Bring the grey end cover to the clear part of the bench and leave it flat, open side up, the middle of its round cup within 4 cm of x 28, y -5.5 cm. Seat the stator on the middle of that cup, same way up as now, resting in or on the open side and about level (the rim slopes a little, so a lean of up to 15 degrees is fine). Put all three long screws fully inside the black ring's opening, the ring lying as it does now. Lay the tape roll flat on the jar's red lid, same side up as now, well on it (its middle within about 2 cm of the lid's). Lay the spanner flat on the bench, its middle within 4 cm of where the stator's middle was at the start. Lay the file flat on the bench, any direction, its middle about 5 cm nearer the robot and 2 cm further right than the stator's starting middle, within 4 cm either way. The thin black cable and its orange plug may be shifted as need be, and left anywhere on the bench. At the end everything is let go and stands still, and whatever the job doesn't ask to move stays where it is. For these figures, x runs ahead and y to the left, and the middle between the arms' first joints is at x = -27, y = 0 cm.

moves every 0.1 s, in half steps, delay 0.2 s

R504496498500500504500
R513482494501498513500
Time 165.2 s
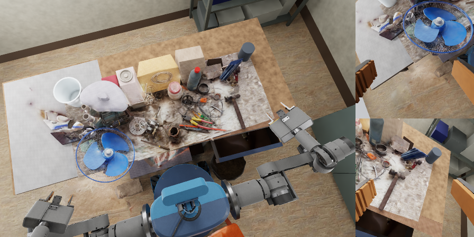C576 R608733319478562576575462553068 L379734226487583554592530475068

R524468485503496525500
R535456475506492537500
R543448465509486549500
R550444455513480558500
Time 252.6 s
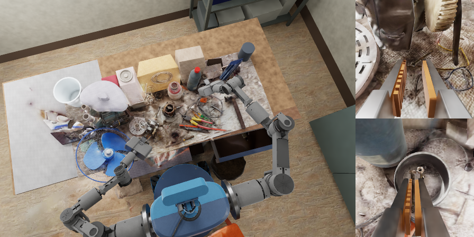C576 R540822380473588539589508545002 L454832304542559569586500448014

L502502504
L503502503
L503502503
L502502504
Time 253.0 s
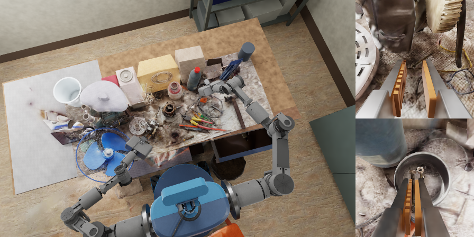C576 R540822380473588539589508545002 L455832305542559570586500448014

L502502504
L502502504
L502504504
L502504504
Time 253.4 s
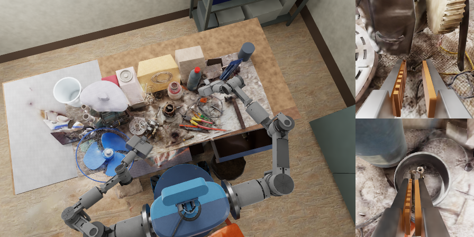C576 R540822380473588539589508545003 L455832305542559570586500448014

L503502503
L503502503
L502502504
L502502504
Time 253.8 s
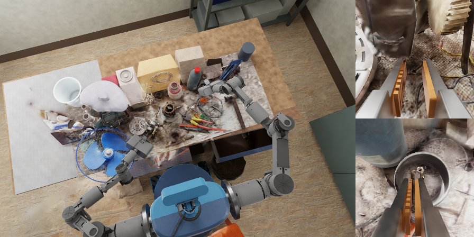C576 R540822380473588539589508545003 L455833306542559570586500448014

hold
hold
hold
hold
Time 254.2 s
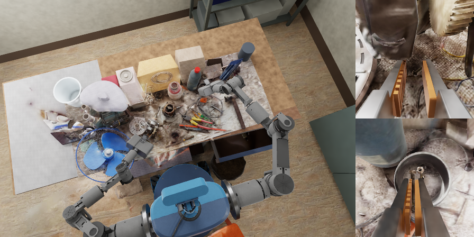C576 R540822380473588539589508545003 L456833307542558570586501448014

hold
L500502500
L501504502
hold
L501502502
L501504502
L500500500
L500500500
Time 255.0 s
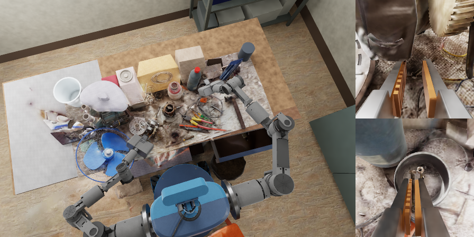C576 R540822380473588539589508545003 L456834307542558570586500448014

hold
hold
L500500500500500500487
L500500500500500500487
hold
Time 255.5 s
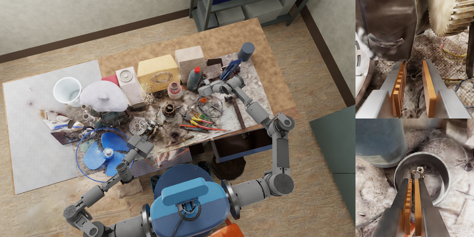C576 R540822380473588539589508545003 L457833307542558570585500448000

hold
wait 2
L494494492
L490484483
L487482482500500500514
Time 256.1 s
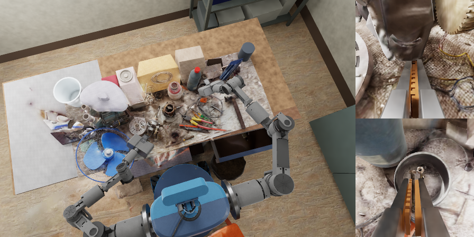C576 R540822380473588539589508545003 L456833307542558570585500448000

L487484482500500500514
L493492490500500500505
hold
hold
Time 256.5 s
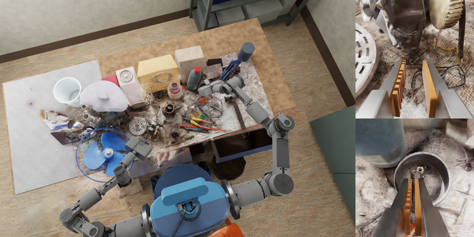C576 R540822380473588539589508545003 L454831303543558569585500448015

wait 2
L501502502
L500502504
L502502504
L502502504
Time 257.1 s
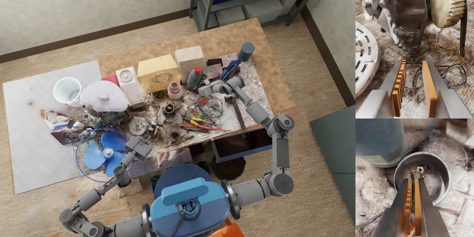C576 R540822380473588539589508545003 L454831303542558569585500448015

L502502504
L502502504
L502502504
L502504504
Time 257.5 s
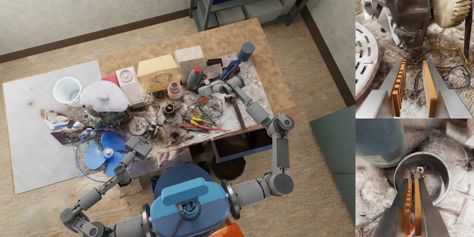C576 R540822380473588539589508545003 L454831304542558569586500448015

L502504504
L502502504
L502502504
L502502504
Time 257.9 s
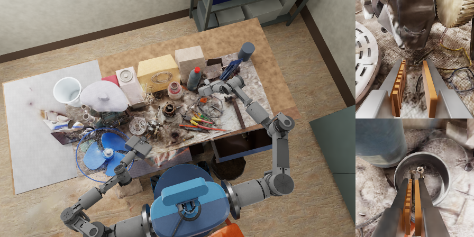C576 R540822380473588539589508545003 L454832305542559570586500448015

L502502504
L502502504
L502502504
L502502504
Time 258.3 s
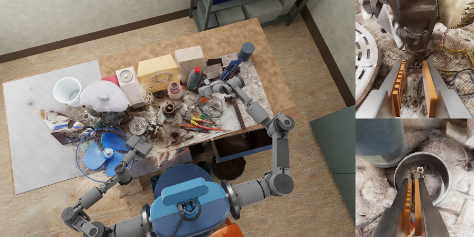C576 R540822380473588539589508545003 L454833306542559570586500448015

L502502504
L502502504
L502504504
L503504503
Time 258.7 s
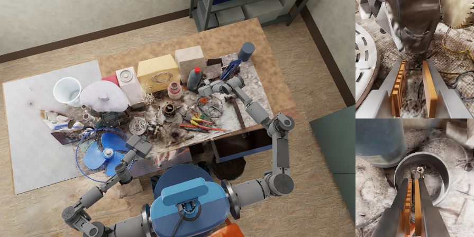C576 R540822380473588539589508545003 L455833307542559570586500448015

hold
L501502502
L501504502
L502504499
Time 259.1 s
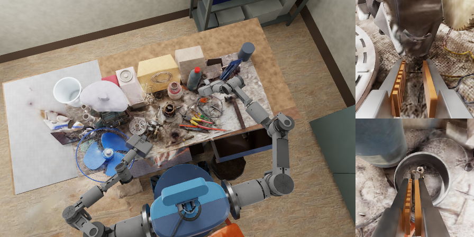C576 R540822380473588539589508545003 L455833307542558570586500448015

L500504500
L500500500
L500500500
hold
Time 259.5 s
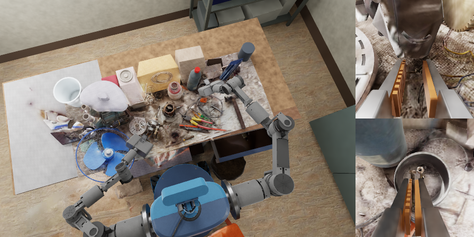C576 R540822380473588539589508545003 L455834308542558570585501448015

hold
L498500496
L497500493
L497500493
L495500494
L495500494
L495502494
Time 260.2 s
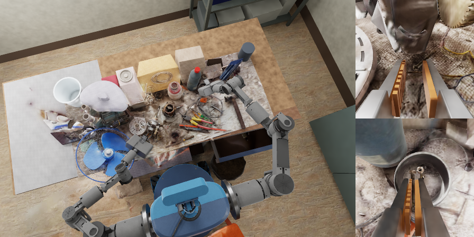C576 R540822380473588539589508545003 L455834306543558570585500448015

L497494497
L499484498
L494478492
L489474485
